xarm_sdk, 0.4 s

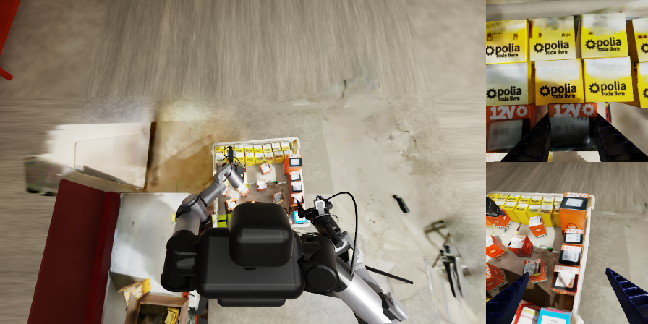R 244 -304 257, 78 24 -57, 28 -96 -3, 103. L 481 87 76, 49 3 -87, 5 -100 0, 50. Camera 71 9 1450, 30 1 -95, 0 -100 -1
right.set_servo_cartesian([244.1, -303.6, 257.1, -176.8, -55.2, 13.3])
right.set_gripper_position(850)
left.set_servo_cartesian([481.4, 86.6, 76.4, 180.0, -29.7, 3.1])
left.set_gripper_position(407)

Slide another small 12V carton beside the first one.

left.set_servo_cartesian([480.8, 86.5, 103.9, 179.9, -29.7, 3.1])
left.set_gripper_position(488)
